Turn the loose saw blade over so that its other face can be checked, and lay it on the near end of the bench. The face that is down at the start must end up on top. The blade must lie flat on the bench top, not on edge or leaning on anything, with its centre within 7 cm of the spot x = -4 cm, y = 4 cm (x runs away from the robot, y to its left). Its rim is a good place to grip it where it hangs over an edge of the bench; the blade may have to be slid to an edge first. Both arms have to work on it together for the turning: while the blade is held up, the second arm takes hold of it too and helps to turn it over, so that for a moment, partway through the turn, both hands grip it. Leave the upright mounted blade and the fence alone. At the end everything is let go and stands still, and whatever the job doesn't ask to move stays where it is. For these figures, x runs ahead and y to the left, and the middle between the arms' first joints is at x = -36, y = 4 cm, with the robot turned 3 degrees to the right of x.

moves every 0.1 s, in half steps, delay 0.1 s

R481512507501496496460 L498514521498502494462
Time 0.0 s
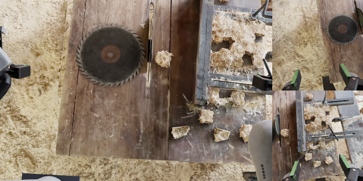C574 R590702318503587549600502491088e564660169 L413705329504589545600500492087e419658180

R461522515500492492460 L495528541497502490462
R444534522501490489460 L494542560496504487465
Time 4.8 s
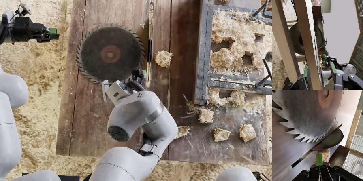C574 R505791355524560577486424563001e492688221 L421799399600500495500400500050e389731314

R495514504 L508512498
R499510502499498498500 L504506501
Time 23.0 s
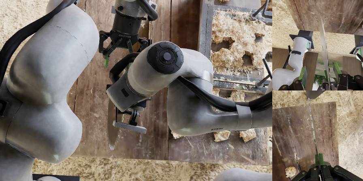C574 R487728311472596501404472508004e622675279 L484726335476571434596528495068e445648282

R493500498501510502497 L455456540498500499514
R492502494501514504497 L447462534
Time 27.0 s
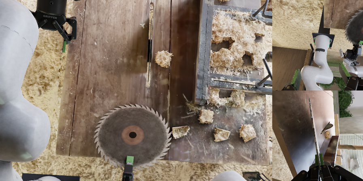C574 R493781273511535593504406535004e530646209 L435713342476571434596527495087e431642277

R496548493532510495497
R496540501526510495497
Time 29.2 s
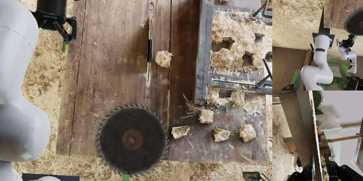C574 R489800258518501598500400501027e524692166 L435713342476571434596527495087e431642277

R498496494
R496496495e510508491
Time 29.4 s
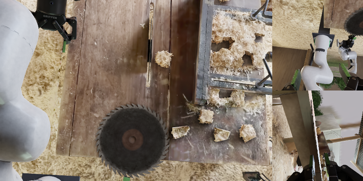C574 R489800257517501598500400501027e526693164 L435713342476571434596527495087e431642277

R499498490e518510484
R498498486
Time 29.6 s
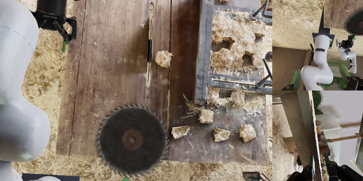C574 R489800256518501598500400501027e526693164 L435713342476571434596527495087e431642277

R499498488
R499496498
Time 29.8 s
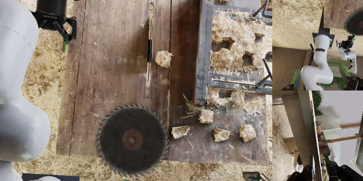C574 R489800254517501599500400501027e528694162 L435713342476571434596527495087e431642277

R501498504
R501498504
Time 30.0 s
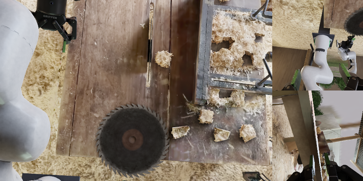C574 R488800253518501598500400501027e529694162 L435713342476571434596527495087e431642277

R502498501
R501498502
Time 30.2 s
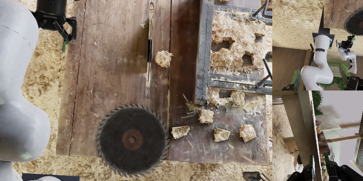C574 R489800254518501598500400501027e528694162 L435713342476571434596527495087e431642277

R501496504
R501498502
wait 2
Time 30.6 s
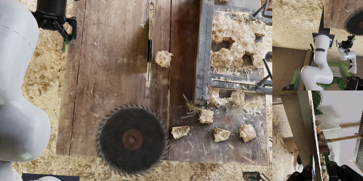C574 R489800254518501598500400501027e528694163 L435713342476571434596527495087e431642277

hold
R516502504504498515474
R531504506506496529474
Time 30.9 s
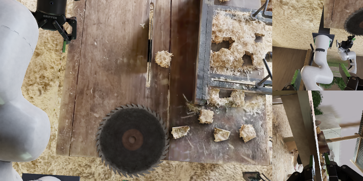C574 R489800254518501598502400500025e529694162 L435713342476571434596527495087e431642277

R541506507508492535478
R539506506508492535488e559522465
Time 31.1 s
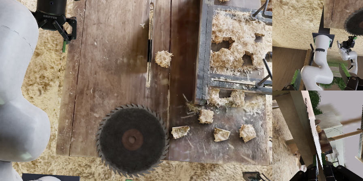C574 R493800255517500599514401498008e531694161 L435713342476571434596527495087e431642277

R521502517503496520500e539522477
R503502526
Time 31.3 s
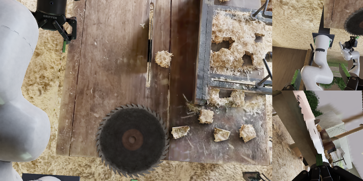C574 R496801255515499599524403496001e536696158 L435713342476571434596527495087e431642277

R496500538
R496500545
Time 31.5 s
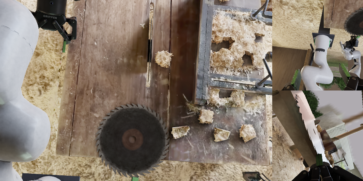C574 R497801258514500599525403496001e537697157 L435713342476571434596527495087e431642277

R497500549
R499502540
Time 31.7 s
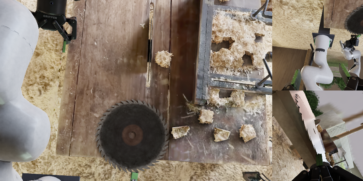C574 R497801262515500599525403496001e535698158 L435713342476571434596527495087e431642277

R498500530e503518495
R499500517e505514495
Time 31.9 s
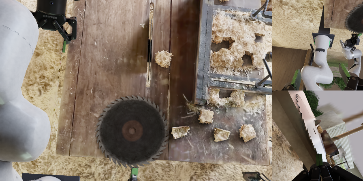C574 R497801265515500599525403496001e535699158 L435713342476571434596527495087e431642277

R498498515
R497500513
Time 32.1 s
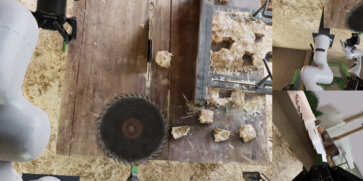C574 R497801267515500599525403496001e535700158 L435713342476571434596527495087e431642277

R499498519
R498500521
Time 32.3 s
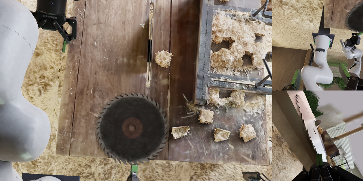C574 R497801268515500599525403496001e535700157 L435713342476571434596527495087e431642277

R497500519
R497500518
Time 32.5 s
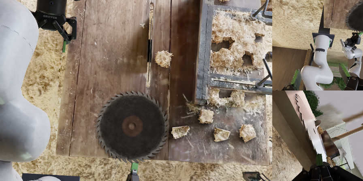C574 R497801270515500599525403496001e534701158 L435713342476571434596527495087e431642277

R497500513
R498500507
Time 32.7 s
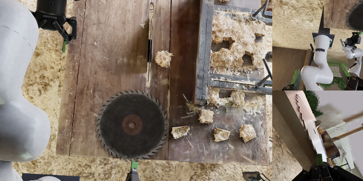C574 R497801271515500599525403496001e534701158 L435713342476571434596527495087e431642277

hold
hold
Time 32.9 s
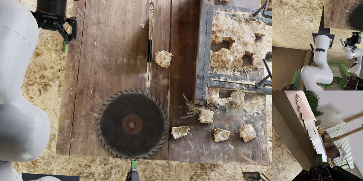C574 R497801271515500599525403496001e534702158 L435713342476571434596527495087e431642277

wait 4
R496496487
R496494472
R496470457
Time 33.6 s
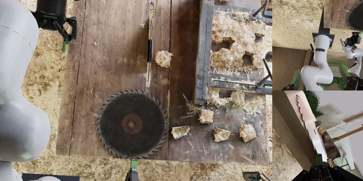C574 R496801270514500599526403496001e534701158 L435713342476571434596527495087e431642277

R499450452
R501424466500502500540
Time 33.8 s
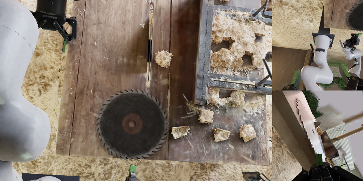C574 R495797266514500599526403496001e536698157 L435713342476571434596527495087e431642277

R500412479500502500540
R503408497500500500540
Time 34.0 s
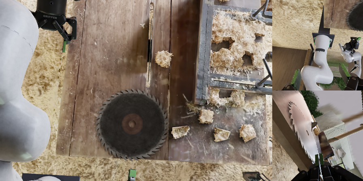C574 R495790263515499599526404496010e540690158 L435713342476571434596527495087e431642277

R502408499498500499540e551430511
R504444501499500498540e538462504
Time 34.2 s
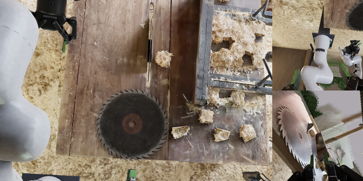C574 R495780263515500599526404496029e544683159 L435713342476571434596527495087e431642277

R503482497500500500540
R506508498502500499540
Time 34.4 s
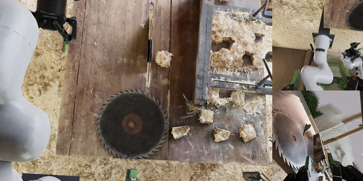C574 R495775263514500599526403496048e547679160 L435713342476571434596527495087e431642277

R502504501500502500536
R501502498498502501527
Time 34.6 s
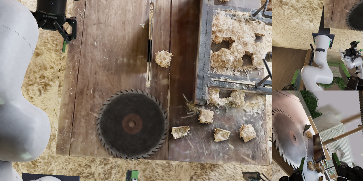C574 R495776263514499599526403495067e547680159 L435713342476571434596527495087e431642277

R501500498498500499517
R502500499499500498508
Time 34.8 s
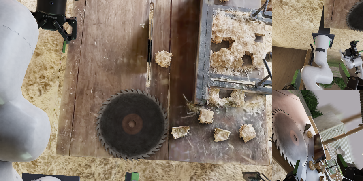C574 R495776263514500599526403496085e547680159 L435713342476571434596527495087e431642277

hold
hold
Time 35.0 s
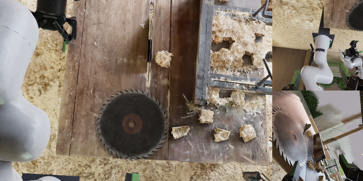C574 R495776263515500599525403496088e547680159 L435713342476571434596527495087e431642277

hold
hold
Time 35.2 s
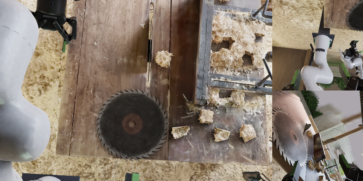C574 R495776263515500599525403496088e547680159 L435713342476571434596527495087e431642277

hold
hold
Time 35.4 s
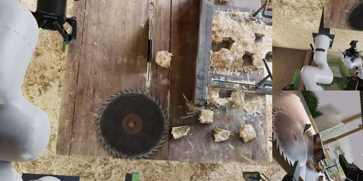C574 R495776263515500599525403496088e547680159 L435713342476571434596527495087e431642277

hold
hold
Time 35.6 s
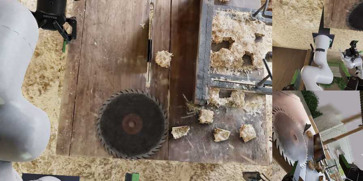C574 R495776263514500599525403496088e547680159 L435713342476571434596527495087e431642277

hold
hold
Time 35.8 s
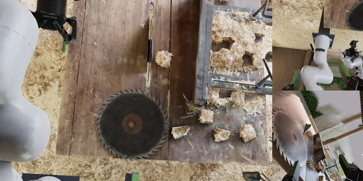C574 R495776263514500599525403496088e547680159 L435713342476571434596527495087e431642277

hold
hold
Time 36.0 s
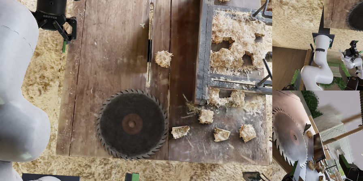C574 R495776263514500599525403496088e547680159 L435713342476571434596527495087e431642277

done
